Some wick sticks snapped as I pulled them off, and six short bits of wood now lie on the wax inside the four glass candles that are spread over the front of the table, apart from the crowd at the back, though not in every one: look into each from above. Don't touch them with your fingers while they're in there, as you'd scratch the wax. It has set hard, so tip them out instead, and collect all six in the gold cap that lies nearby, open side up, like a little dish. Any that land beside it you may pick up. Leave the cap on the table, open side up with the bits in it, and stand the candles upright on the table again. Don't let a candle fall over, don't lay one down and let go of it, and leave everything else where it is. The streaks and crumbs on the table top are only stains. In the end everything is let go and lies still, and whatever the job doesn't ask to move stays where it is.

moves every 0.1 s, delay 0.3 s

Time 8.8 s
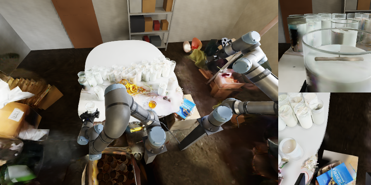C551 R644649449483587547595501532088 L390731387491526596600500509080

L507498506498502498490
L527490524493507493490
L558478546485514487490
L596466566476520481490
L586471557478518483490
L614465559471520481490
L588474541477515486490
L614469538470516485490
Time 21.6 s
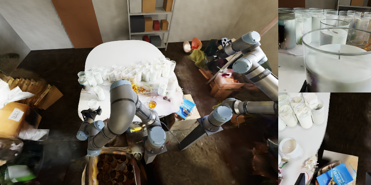C551 R644649449483587547595501532088 L396729391499532595600492504080

L498502498
L499502500
hold
hold
hold
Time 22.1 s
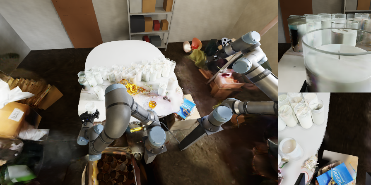C551 R644649449483587547595501532088 L390731386491526596600500509080

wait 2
L501501501
L500503500
L500506500
L500509500
L500510500
L500511500
L500509499
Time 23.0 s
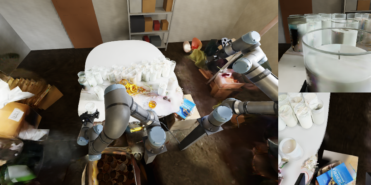C551 R644649449483587547595501532088 L390732386491525596600500509080

L501508499
L501506499
L501504499
L501503499500500500514
L501502499500500500508
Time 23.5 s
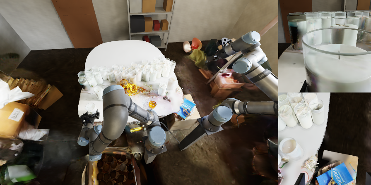C551 R644649449483587547595501532088 L390735386491525596600500509080

L500501499500500500508
L500501499500500500508
L500499498500500499508
L500498496
L501495492
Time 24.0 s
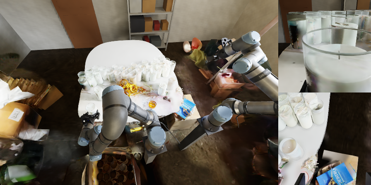C551 R644649449483587547595501532088 L390735386491525596600500509084

L501492488
L500488486
L501486485
L501484485
L501482485
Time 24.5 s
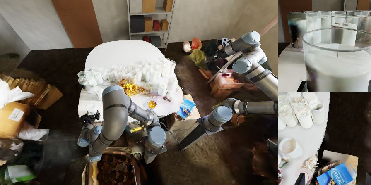C551 R644649449483587547595501532088 L390735384491525596600499509087

L500481486497500501500
L500480486495500500500
L500480487491500500500
L500479488487500499500
L500479488482500499500
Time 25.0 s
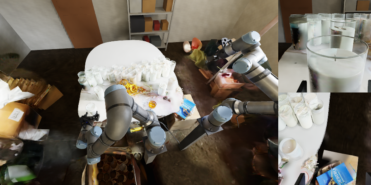C551 R644649449483587547595501532088 L391731380491526596600499509087

L501479489479500498500
L501480490476500498500
L501480491475500498500
L500479491474500498500
L499478492474499498500
